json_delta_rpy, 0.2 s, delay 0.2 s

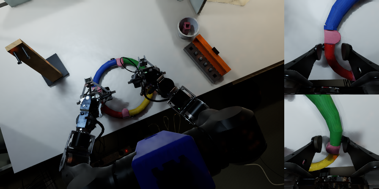R 285 -93 20, 18 0 -98, -14 -99 -2, 57. L 301 139 25, 28 -2 -96, -10 -100 -1, 56. Camera 93 12 919, 14 -6 -99, -41 -91 0

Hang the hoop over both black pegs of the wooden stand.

{"right": {"position": {"x": -0.4, "y": 2.0, "z": 0.7}, "rotation": {"roll": 0.3, "pitch": -0.3, "yaw": 0.1}, "grip": 0.94}, "left": {"position": {"x": 1.5, "y": -0.7, "z": 0.4}, "rotation": {"roll": -0.3, "pitch": 0.0, "yaw": 0.2}, "grip": 0.94}}
